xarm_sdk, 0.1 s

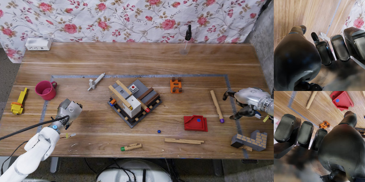R 468 -382 271, -3 26 -97, -99 -11 0, 70, tips -6 -132 242, -7 -217 242, 9 -150 145, 31 -152 139, 49 -153 126. L 508 305 99, 35 27 -90, 92 -27 28, 18, tips -31 157 224, -30 184 221, -17 159 128, 3 163 122, 21 171 111. Camera 109 -12 1041, 49 1 -87, 2 -100 0
right.set_servo_cartesian([467.7, -382.4, 270.8, -179.8, 15.1, -83.7])
right.set_gripper_position(630)
right.move_thumb(-5.7, -131.8, 241.9)
right.move_index(-6.9, -217.3, 241.9)
right.move_middle(9.0, -149.7, 144.9)
right.move_ring(30.6, -152.3, 138.6)
right.move_little(49.4, -152.6, 125.9)
left.set_servo_cartesian([507.6, 304.6, 98.5, 162.6, -20.0, 79.8])
left.set_gripper_position(165)
left.move_thumb(-30.9, 156.7, 223.8)
left.move_index(-29.9, 184.4, 221.2)
left.move_middle(-17.0, 158.7, 127.9)
left.move_ring(3.1, 162.6, 122.2)
left.move_little(20.6, 170.9, 110.8)

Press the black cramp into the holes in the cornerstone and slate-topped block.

right.set_servo_cartesian([467.8, -382.4, 270.7, -179.8, 15.1, -83.8])
right.set_gripper_position(638)
right.move_thumb(-5.6, -132.4, 242.0)
right.move_index(-6.8, -217.1, 242.0)
right.move_middle(9.1, -149.6, 145.0)
left.set_servo_cartesian([497.1, 333.0, 87.8, 165.8, -27.5, 71.5])
left.set_gripper_position(187)
left.move_thumb(-30.6, 157.3, 223.5)
left.move_index(-29.8, 184.1, 221.1)
